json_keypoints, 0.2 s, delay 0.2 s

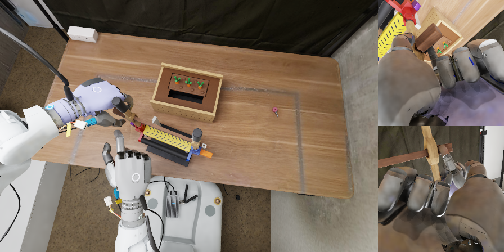R 424 172 356, 73 53 -44, -69 57 -45, 32, tips -64 -139 231, -60 -181 231, -30 -142 132, -10 -145 128, 10 -152 121. L 513 167 314, -1 -1 -100, 96 -27 -1, 28, tips -56 154 215, -54 191 217, -24 158 120, -4 160 116, 15 166 107. Camera 337 -46 882, 26 2 -96, 8 -100 0
{"right": {"points": [337.0, 108.9, 408.9, 442.1, 157.0, 367.3, 406.0, 186.9, 343.8], "thumb": [-63.9, -139.1, 230.7], "index": [-60.2, -180.7, 231.2], "middle": [-30.1, -141.9, 132.0], "ring": [-9.6, -144.8, 128.3], "little": [9.7, -151.8, 120.8]}, "left": {"points": [514.2, 167.9, 433.5, 535.9, 160.5, 313.3, 489.4, 173.4, 313.8], "thumb": [-56.0, 153.5, 215.0], "index": [-54.4, 191.3, 216.5], "middle": [-24.4, 157.6, 119.7], "ring": [-3.6, 159.5, 116.1], "little": [15.4, 165.6, 107.5]}}

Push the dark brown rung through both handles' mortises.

{"right": {"points": [337.0, 108.9, 408.7, 442.8, 156.3, 367.7, 405.3, 187.6, 343.3], "thumb": [-63.9, -139.5, 230.6], "index": [-59.9, -179.9, 231.0], "ring": [-9.5, -144.7, 128.4], "little": [9.7, -151.9, 120.7]}, "left": {"points": [517.1, 171.6, 452.3, 540.7, 165.3, 332.1, 491.9, 178.1, 332.5], "thumb": [-55.9, 153.7, 214.9], "ring": [-3.6, 159.6, 116.0], "little": [15.4, 165.7, 107.4]}}
